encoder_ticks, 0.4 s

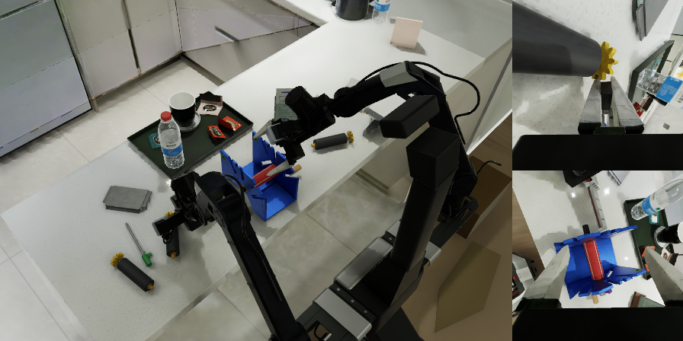R joints 43 119 -87 9 1 -39, 388 34 213, 51 54 -67, 86 -29 43, 98. L joints -12 135 -66 -26 5 -94, 511 245 39, 69 -6 -72, 72 -4 70, 12. Camera -235 649 1148, 48 -45 -75, -69 -73 0
2537,3404,1054,2149,2059,1601,98,1914,3586,1293,1754,2105,974,12

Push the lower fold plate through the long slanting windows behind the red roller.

2537,3404,1054,2149,2059,1602,99,1898,3610,1294,1733,2173,962,0
